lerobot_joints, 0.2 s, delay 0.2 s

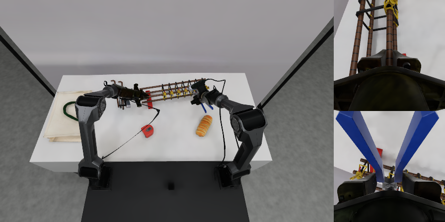R joints 13 107 -60 -15 17 2, 425 -204 164, 55 4 -83, -37 91 -20, 43. L joints -8 130 -81 -68 40 -49, 468 116 110, 32 -66 -68, -95 -19 -26, 12. Camera -161 3 1003, 51 -1 -86, -1 -100 1
{"right_j1.pos": 12.6, "right_j2.pos": 106.5, "right_j3.pos": -59.9, "right_j4.pos": -15.0, "right_j5.pos": 17.3, "right_j6.pos": 1.7, "right_grip.pos": 43, "left_j1.pos": -7.5, "left_j2.pos": 130.4, "left_j3.pos": -80.9, "left_j4.pos": -67.9, "left_j5.pos": 39.6, "left_j6.pos": -49.3, "left_grip.pos": 12}

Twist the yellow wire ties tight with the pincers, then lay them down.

{"right_j1.pos": 11.3, "right_j2.pos": 106.6, "right_j3.pos": -59.5, "right_j4.pos": 3.5, "right_j5.pos": 15.5, "right_j6.pos": 4.8, "right_grip.pos": 0, "left_j1.pos": -7.5, "left_j2.pos": 130.4, "left_j3.pos": -80.9, "left_j4.pos": -67.9, "left_j5.pos": 39.6, "left_j6.pos": -49.3, "left_grip.pos": 0}
